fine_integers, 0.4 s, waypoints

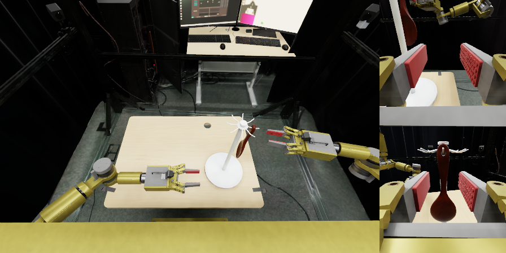R 405 -305 371, 22 97 -1, 97 -22 0, 40. L 304 -28 235, 0 -100 0, -100 0 0, 44. Base. Camera 62 1 880, 61 0 -79, -1 -100 0
40474,-30459,37124,-13793,-10991,-13679,4004,30368,-2786,23480,12090,-12081,12053,4400,0,0,0

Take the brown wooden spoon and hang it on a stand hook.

40360,-30830,37017,-13774,-10989,-13683,4190,30369,-2798,23492,12081,-12084,12055,4458,-4,1,0
